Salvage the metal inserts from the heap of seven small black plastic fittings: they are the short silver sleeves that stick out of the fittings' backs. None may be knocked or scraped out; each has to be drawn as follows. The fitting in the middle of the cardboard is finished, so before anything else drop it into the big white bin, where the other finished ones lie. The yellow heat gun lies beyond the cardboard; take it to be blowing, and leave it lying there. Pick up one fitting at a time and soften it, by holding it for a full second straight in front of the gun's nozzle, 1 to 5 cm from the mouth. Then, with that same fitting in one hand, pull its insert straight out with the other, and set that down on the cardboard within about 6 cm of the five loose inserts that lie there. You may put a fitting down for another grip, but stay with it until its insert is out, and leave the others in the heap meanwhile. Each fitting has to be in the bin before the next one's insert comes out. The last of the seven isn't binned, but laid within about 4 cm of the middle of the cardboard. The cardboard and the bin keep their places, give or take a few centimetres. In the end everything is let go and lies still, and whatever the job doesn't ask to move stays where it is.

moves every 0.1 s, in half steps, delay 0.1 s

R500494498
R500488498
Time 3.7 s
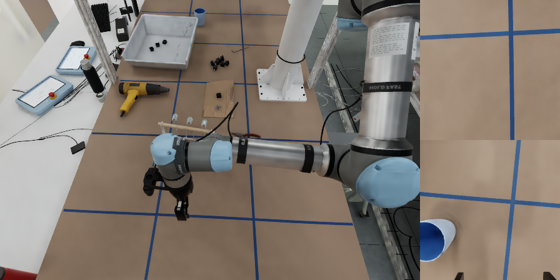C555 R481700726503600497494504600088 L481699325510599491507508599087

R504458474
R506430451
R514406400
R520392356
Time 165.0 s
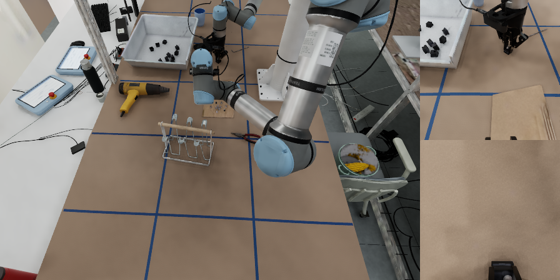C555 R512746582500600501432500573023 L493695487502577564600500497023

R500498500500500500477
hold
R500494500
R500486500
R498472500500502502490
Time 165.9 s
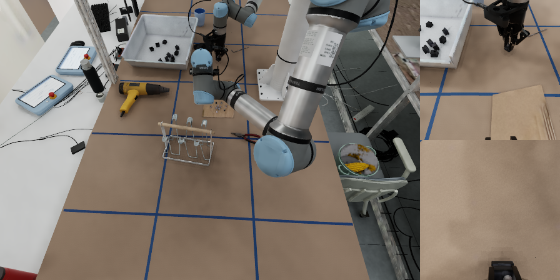C555 R512741582498600501433498574023 L493695487502577564600500497023

R496494498483538564490
R496496496476546574490
R496494496471548581490
R496492496465550583490
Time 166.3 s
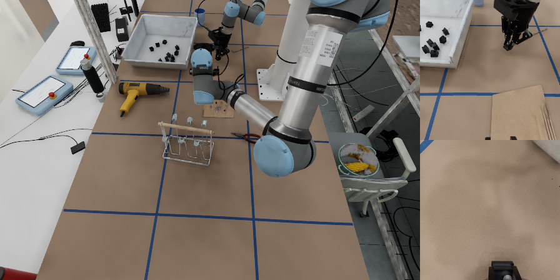C555 R511741582474597497445488583023 L493695487502577564600500497023

R496492496461548584490
R496490496455546584490
R498492498453542582490
R498496500454536576490
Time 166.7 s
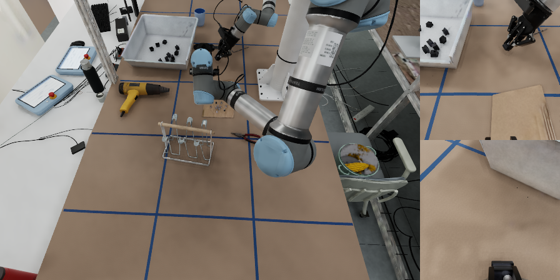C555 R510740581441581492468486594023 L493695487502577564600500497023

R500500502456530568490
R502512504466522549490
R504526504477514534490
R504526502486508519490
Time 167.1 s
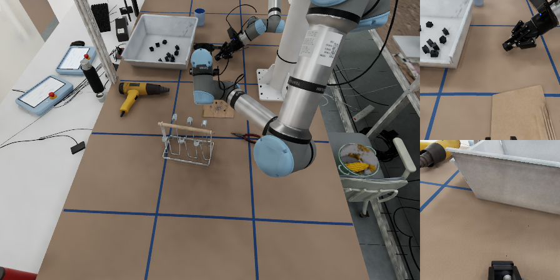C555 R510740581420559489484496599023 L493695487502577564600500497023

R502526500493504511490
R502518500497502506521
R500512500498502502521
R500508500498500502521
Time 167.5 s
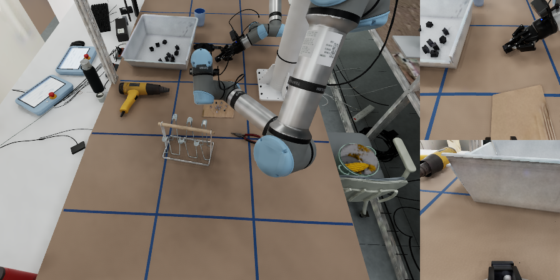C555 R510743581416553489486500599023 L493695487502577564600500497023

R502504500498500500521
R502504500500500500514
hold
hold
